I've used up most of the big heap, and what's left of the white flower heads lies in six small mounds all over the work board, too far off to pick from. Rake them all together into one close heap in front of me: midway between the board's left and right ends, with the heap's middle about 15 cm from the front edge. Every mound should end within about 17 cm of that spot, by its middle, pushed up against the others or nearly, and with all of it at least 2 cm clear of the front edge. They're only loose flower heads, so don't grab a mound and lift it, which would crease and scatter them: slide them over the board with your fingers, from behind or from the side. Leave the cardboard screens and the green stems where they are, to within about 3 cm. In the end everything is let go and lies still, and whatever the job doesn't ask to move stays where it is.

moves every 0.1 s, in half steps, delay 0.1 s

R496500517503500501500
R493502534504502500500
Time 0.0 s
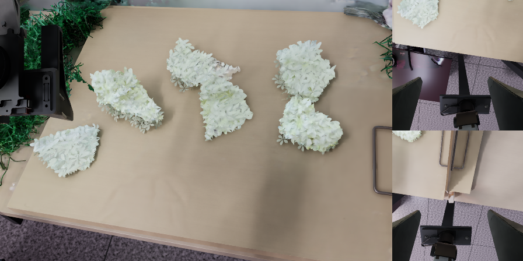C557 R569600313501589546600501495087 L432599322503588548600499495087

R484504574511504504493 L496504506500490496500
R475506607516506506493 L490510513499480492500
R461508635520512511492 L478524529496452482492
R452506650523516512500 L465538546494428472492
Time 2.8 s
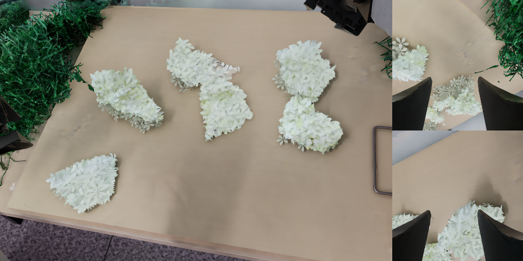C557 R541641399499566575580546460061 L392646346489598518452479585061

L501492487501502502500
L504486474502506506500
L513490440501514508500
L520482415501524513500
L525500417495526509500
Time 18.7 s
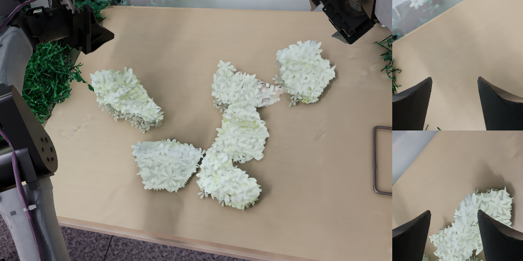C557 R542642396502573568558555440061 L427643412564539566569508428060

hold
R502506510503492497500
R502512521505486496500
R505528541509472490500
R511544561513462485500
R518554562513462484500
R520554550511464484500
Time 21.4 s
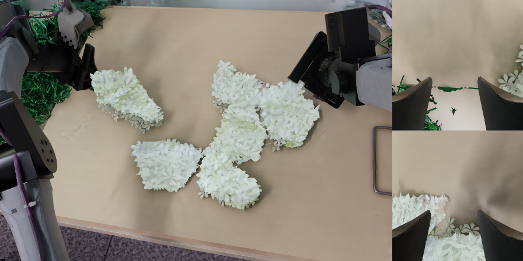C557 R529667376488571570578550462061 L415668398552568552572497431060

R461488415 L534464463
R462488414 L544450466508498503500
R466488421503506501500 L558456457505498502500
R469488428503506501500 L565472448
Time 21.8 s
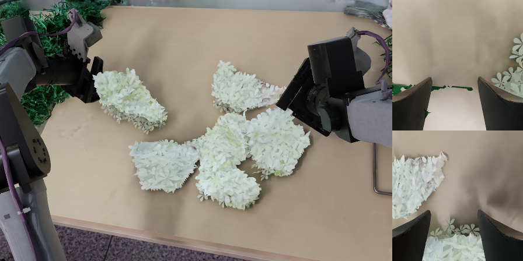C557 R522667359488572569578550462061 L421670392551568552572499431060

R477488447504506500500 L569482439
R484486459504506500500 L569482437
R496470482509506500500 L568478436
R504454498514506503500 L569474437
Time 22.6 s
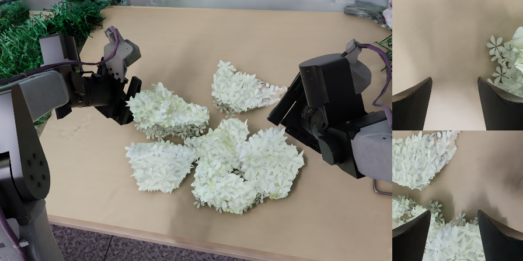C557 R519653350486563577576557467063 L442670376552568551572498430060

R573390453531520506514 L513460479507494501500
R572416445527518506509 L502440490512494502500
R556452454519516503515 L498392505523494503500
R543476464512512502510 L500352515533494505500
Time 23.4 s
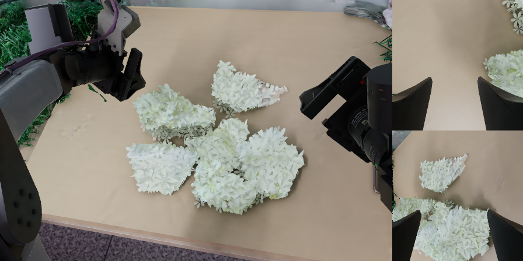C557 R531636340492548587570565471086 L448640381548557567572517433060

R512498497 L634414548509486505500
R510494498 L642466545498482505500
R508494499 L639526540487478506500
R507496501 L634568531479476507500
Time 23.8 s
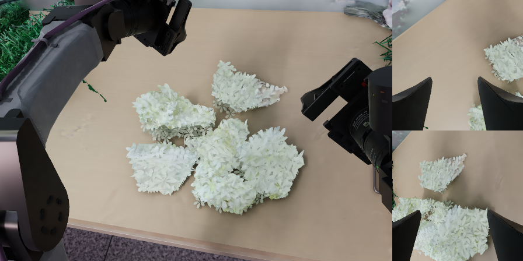C557 R531636340492548588570565471086 L477628389547555569571523433060

R505498502 L619576518480474509500
L610562511486476508500
L575538507494478507500
L546524506498480505500
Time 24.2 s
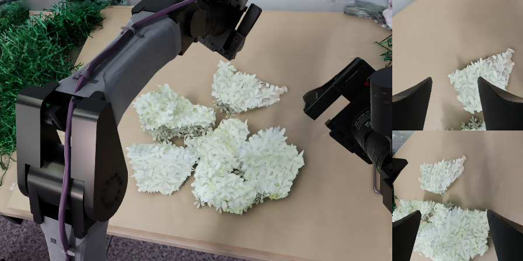C557 R532636340493547588569566470086 L497641390542564564572519434060

L513510505499482503500
L491500510501484502500
L484498509503488501500
L488498507502490499500
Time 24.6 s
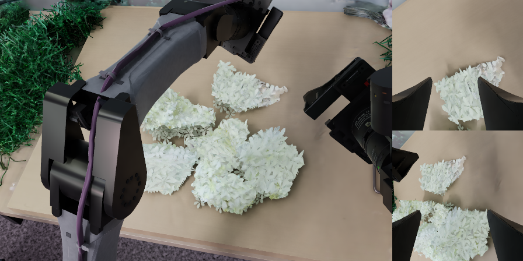C557 R532636340493547588569566470086 L503643390538565565575520437060

L490500507500492500500
L492500506500492500500
L492498506
L493500505
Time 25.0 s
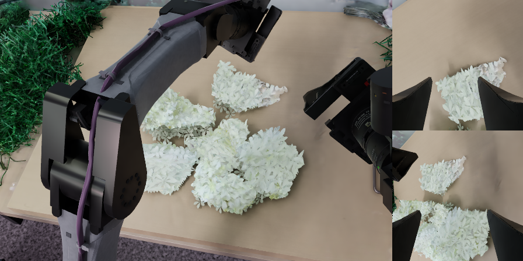C557 R532636340493547588569566470086 L502643390536565566576520439060

L497500503
hold
hold
hold
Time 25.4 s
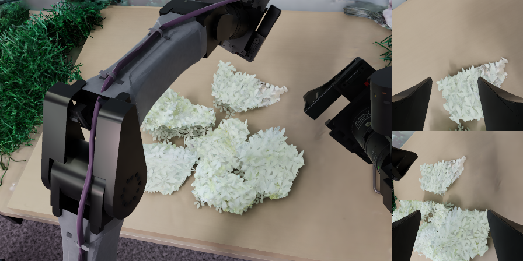C557 R532636340493547588569566470086 L502643390535565567577520440060

hold
L509506507499504498500
L522512515496506495500
L543532523490510491500
L560548526484514487500
L563562519481516486500
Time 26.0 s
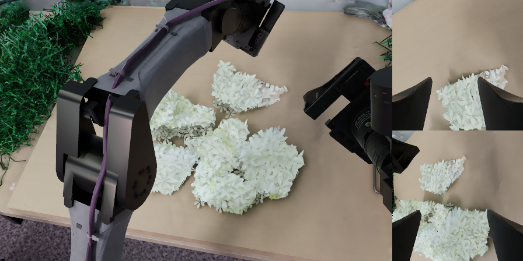C557 R532636340493547588569566470086 L506646396538566565576517438060

L560568509481516486500
L548562499483514490500
L537554495486510493500
L526544491489508496500
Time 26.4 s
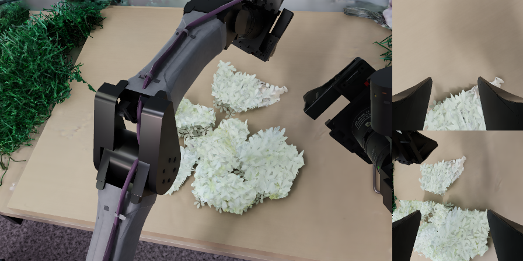C557 R532636340493547588569566470086 L511657398542570557575509434060

L520538487490506498500
L516528487492506497500
L514522487495506498500
L505516482495506498500
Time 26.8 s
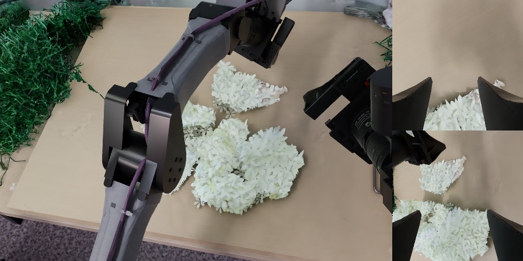C557 R532636340493547588569566470086 L512662398543572554574506433060

L498514475495506498500
L482518460493506499500
L470500452497506497500
L458466455505504496500
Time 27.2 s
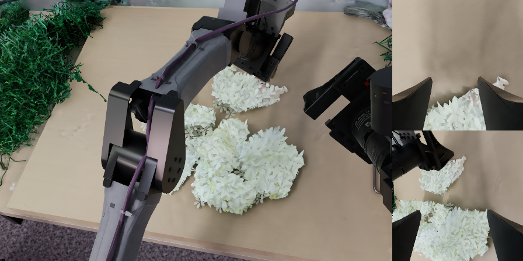C557 R532636340493547588569566470086 L510673393542576550574503432060

L450452454507504495500
L441468445505506496500
L435486437503506497500
L433488431502508499500
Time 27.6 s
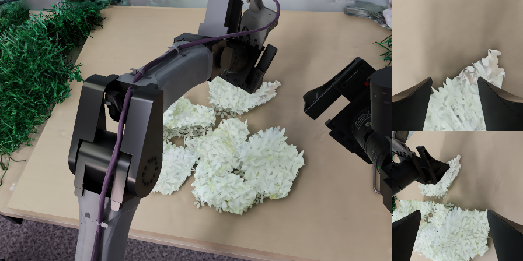C557 R532636340493547588569566470086 L502671389543573553575504434060

L435488430498508501500
L446490441498506501500
L459490450498506501500
L479470466504506498500
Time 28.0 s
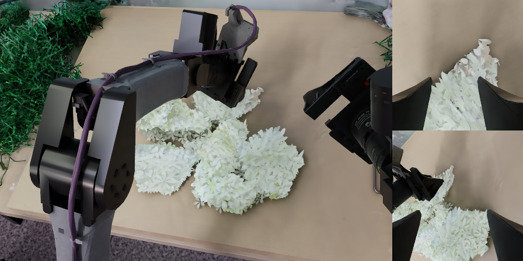C557 R532636340493547588569566470086 L493670381544573553574504433060

L490450476507506497500
L487408475515504495500
L482368473523504492500
L463334455528500490507
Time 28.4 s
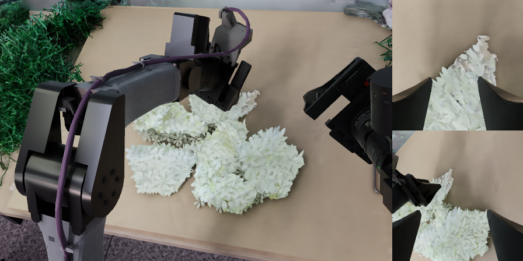C557 R532636340493547588569566470086 L490666378544572554574505433060

L445326439531498491507
L429346411529496492511
L421370395525494493507
L425406389522494495511
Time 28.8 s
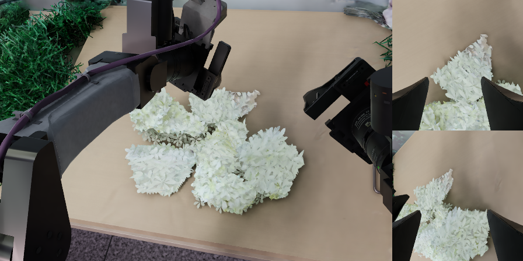C557 R532636340493547588569566470086 L480640370544560567578511439071

L432428390518494496507
L450460410512498497511
L465478430508500499508
L484498453503502501505
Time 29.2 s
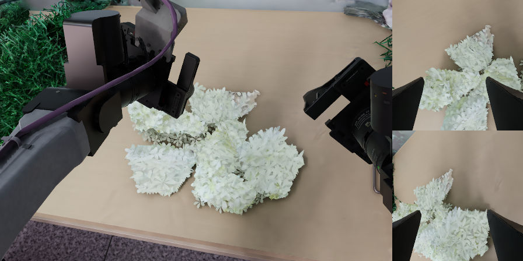C557 R532636340493547588569566470086 L469627357541551576582515445084

L496508465
L500508474
L500508476
L500506476
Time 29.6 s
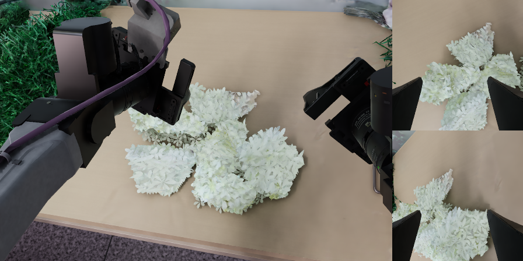C557 R532636340493547588569566470086 L468627354540551576583516446086

L500506476
L501502482
L502498490
L504500494
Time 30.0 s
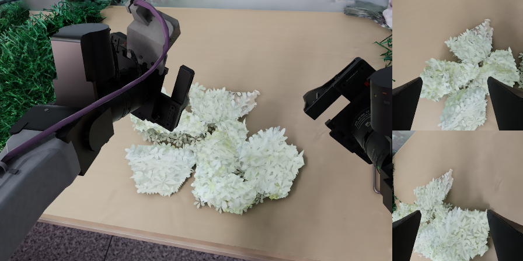C557 R532636340493547588569566470086 L467627352541551576582516445086

L503502497
hold
hold
hold
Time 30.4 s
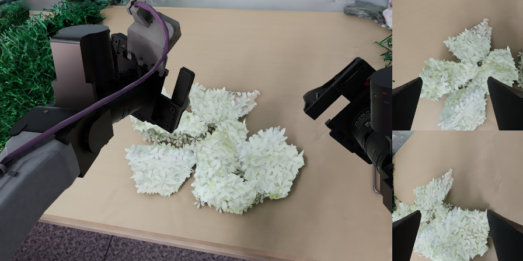C557 R532636340493547588569566470086 L468628351542551575581516444086

hold
hold
hold
hold
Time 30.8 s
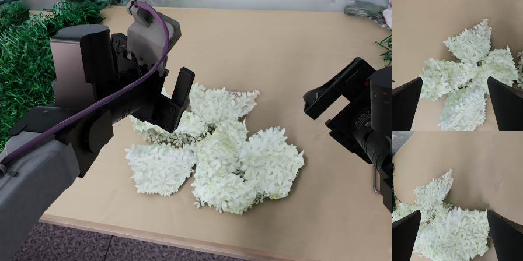C557 R532636340493547588569566470086 L468628351542551575581516444086

hold
hold
hold
hold
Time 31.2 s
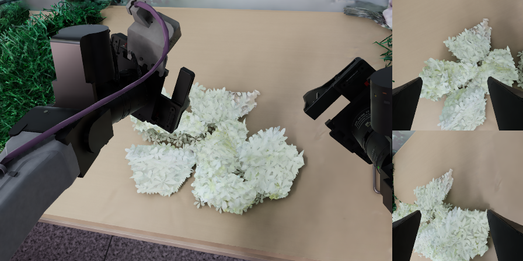C557 R532636340493547588569566470086 L468628351542551575581516444086

hold
hold
hold
hold
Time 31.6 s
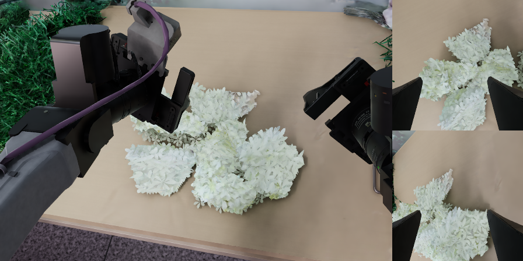C557 R532636340493547588569566470086 L468628351542551575581516444086

done
